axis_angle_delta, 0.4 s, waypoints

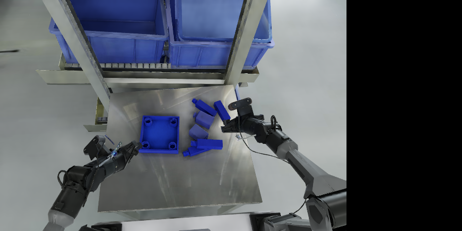R 379 -215 95, 61 16 -78, -25 97 1, 49. L 248 172 159, 54 -36 -76, -36 71 -60, 63. Camera -7 32 849, 49 -1 -87, -6 -100 -2

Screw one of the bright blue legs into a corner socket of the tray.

right position: 4.5 1.1 -1.3; rotation: -0.24 0.69 0.68 3.7; gripper: 4.8
left position: 0.8 -6.5 0.3; rotation: -0.41 0.91 0.05 21.9; gripper: 6.2
